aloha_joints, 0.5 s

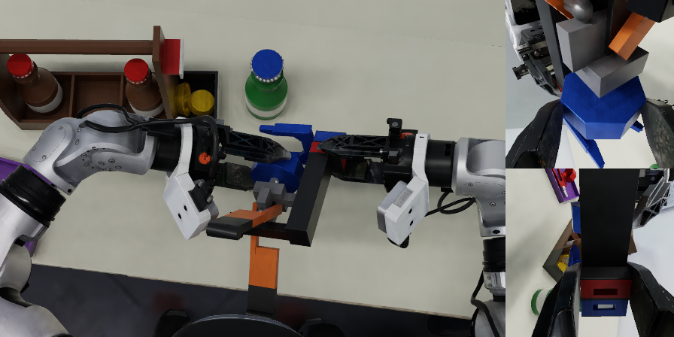R joints -51 -49 22 22 24 -55 73, 295 -59 218, 5 95 -30, 40 26 88, 30. L joints -70 61 -52 9 -13 -50 -42, 277 5 216, 3 -93 -36, -29 33 -90, 53. Camera 80 3 967, 25 3 -97, 11 -99 0
[-1.216, 1.057, -0.916, 0.149, -0.226, -0.881, -0.726, 0.64, -0.887, -0.848, 0.389, 0.386, 0.419, -0.964, 1.275, 0.36]

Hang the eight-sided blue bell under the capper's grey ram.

[-1.213, 1.021, -0.925, 0.218, -0.250, -0.954, -0.742, 0.15, -0.887, -0.848, 0.389, 0.386, 0.419, -0.964, 1.274, 0.00]
